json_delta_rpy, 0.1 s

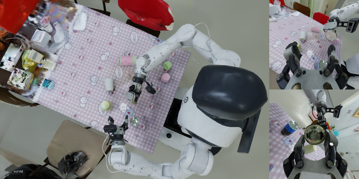R 388 84 235, -9 99 -4, 57 9 82, 68. L 426 207 249, 39 -89 -23, -86 -45 25, 93. Camera 328 175 1388, 6 -14 -99, -92 -38 -1

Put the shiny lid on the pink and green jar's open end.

{"right": {"position": {"x": 2.8, "y": -4.5, "z": 3.5}, "rotation": {"roll": 1.8, "pitch": -2.4, "yaw": 2.5}, "grip": 0.23}, "left": {"position": {"x": -2.0, "y": -11.1, "z": 2.9}, "rotation": {"roll": -1.8, "pitch": -0.7, "yaw": -3.4}, "grip": 0.76}}
